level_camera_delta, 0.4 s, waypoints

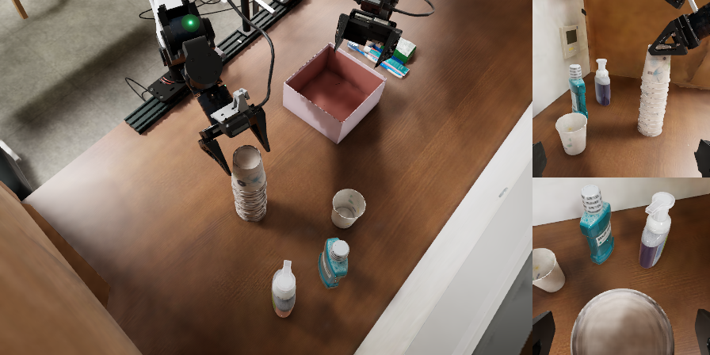R -35 627 363, 47 58 -66, -81 0 -58, 82. L 194 621 616, -44 2 -90, -90 -2 44, 91. Camera 871, 0 89 46, 100 0 0

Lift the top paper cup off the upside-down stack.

R500502501500500500495 L500500500500500500501
